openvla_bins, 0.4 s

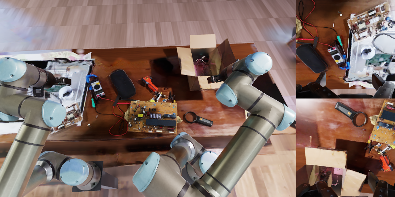R 349 -93 842, -3 7 100, -98 17 -4, 69. L -429 -71 810, -2 5 100, -100 2 -2, 88. Camera 1084, -1 -50 -86

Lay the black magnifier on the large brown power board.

132 176 189 101 109 59 204 128 128 128 128 128 128 255
